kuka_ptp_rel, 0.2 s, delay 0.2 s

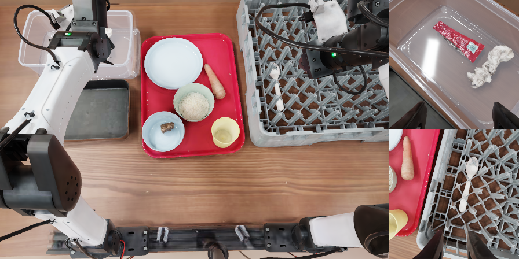R joints 4 94 106 -78 -6 -12, 364 -215 284, 39 11 -91, 28 -96 0, 19. L joints -5 109 89 -36 -30 -34, 484 305 176, 52 45 -73, 65 -76 -1, 55. Camera 63 31 783, 30 -1 -95, -2 -100 0

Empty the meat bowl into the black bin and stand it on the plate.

R: GRIP(19.7)
L: PTP_REL {A1 -2.94, A2 -3.57, A3 -4.44, A4 0.01, A5 0.52, A6 2.38}
L: GRIP(48.9)
